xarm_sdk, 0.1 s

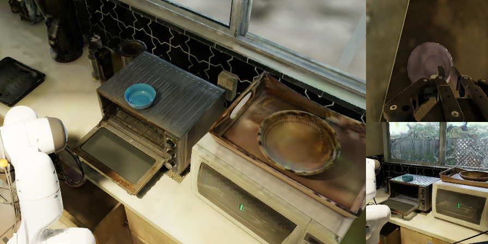R 252 425 125, 52 -22 -82, -83 -33 -44, 19. Camera -81 -605 1579, 48 45 -75, 68 -73 0
arm.set_servo_cartesian([251.7, 425.5, 125.5, -151.8, -21.0, -79.0])
arm.set_gripper_position(179)

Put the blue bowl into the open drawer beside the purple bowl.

arm.set_servo_cartesian([242.4, 414.7, 174.8, -150.9, -22.3, -80.4])
arm.set_gripper_position(183)
